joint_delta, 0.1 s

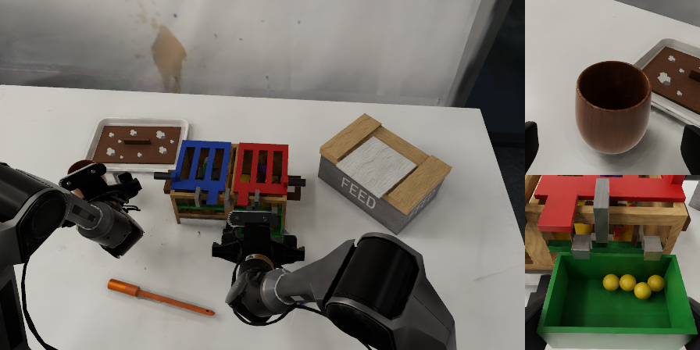R joints 58 112 -49 87 -47 -39, 314 -28 72, 84 2 -55, 3 -100 1, 84. L joints -26 111 -38 -72 -56 20, 388 327 82, 71 57 -42, 63 -78 0, 99. Camera -152 -69 821, 63 5 -77, 8 -100 0

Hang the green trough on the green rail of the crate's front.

R480505487496517490460 L500500500500500500501
